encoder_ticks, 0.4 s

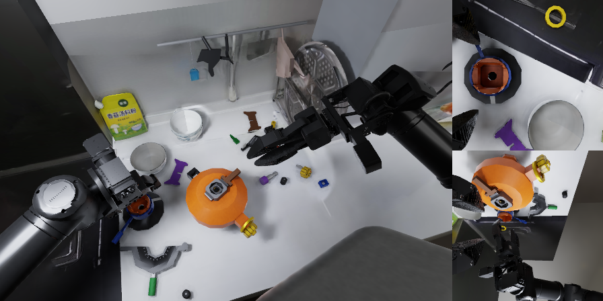R joints -55 -50 42 -93 -1 -58 60, 417 -61 289, 1 87 -49, 0 49 87, 40. L joints -68 58 -72 -106 150 18 84, 481 251 96, 24 10 -97, 40 -92 1, 92. Camera 143 81 766, 54 -15 -83, -26 -97 0
1421,1474,2520,992,2031,1383,2732,40,1270,2710,1228,844,3754,2255,2998,92

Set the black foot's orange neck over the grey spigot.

1421,1474,2520,992,2031,1383,2732,40,1246,2709,1181,860,3746,2250,2970,92
